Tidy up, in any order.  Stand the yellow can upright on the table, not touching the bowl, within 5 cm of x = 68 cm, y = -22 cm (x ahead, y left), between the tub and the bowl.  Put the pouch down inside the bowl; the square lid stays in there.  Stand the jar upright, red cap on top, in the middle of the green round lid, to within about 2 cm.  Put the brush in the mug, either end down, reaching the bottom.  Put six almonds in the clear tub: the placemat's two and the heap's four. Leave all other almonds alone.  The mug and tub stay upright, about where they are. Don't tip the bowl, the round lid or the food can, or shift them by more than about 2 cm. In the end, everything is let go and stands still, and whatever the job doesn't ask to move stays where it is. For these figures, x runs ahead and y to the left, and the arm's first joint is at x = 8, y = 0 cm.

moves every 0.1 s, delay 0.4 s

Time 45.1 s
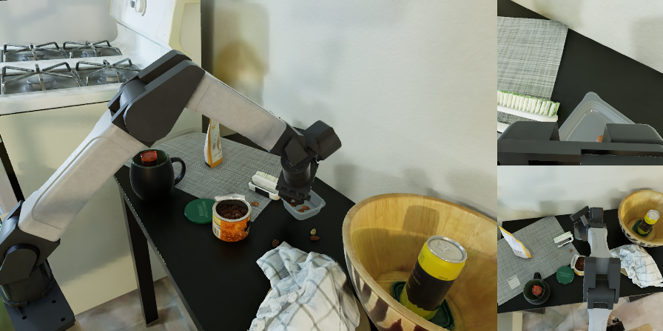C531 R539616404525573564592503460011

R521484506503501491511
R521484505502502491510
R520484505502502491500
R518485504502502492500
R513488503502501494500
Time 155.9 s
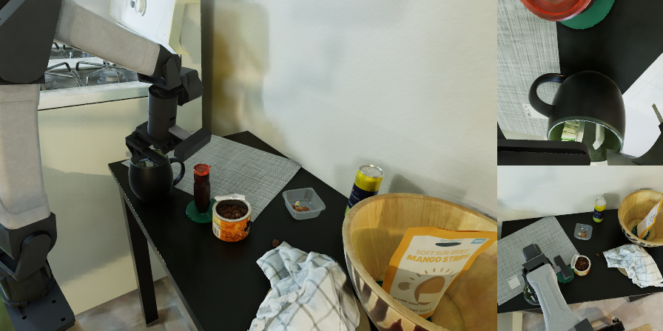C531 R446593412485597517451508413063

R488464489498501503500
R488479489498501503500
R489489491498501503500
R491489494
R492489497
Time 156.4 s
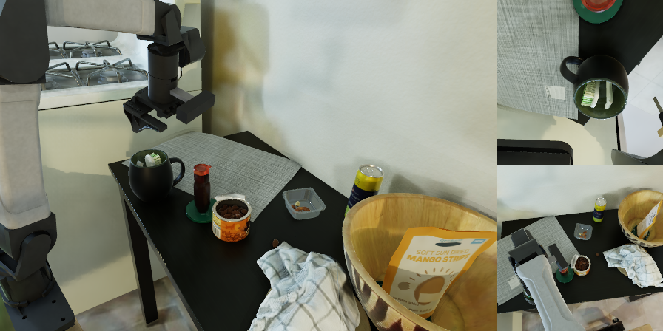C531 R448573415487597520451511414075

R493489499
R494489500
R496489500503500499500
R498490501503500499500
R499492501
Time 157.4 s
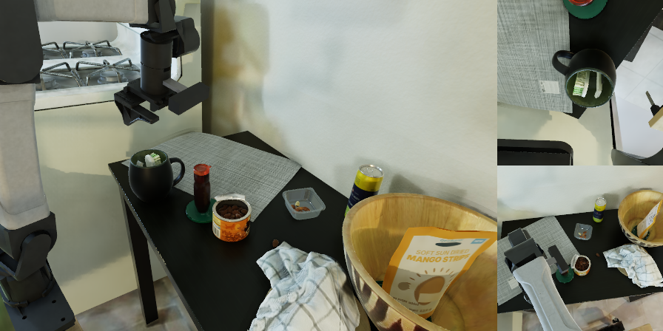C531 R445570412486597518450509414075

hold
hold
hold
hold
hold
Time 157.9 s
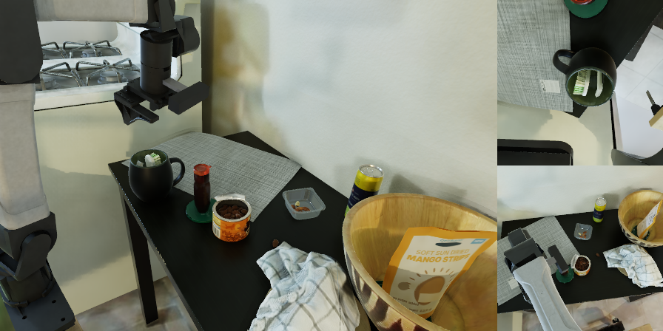C531 R445570412485597519450509414075

hold
hold
hold
hold
hold
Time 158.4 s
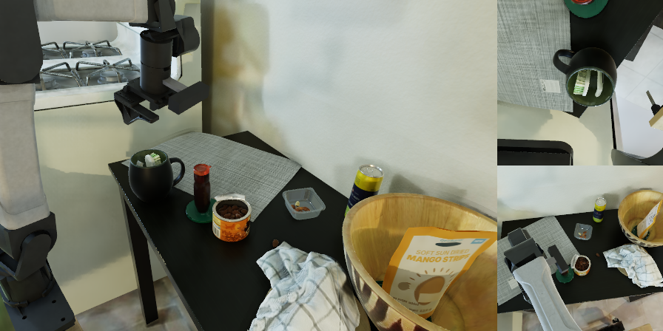C531 R445570412485597519450509414075

done
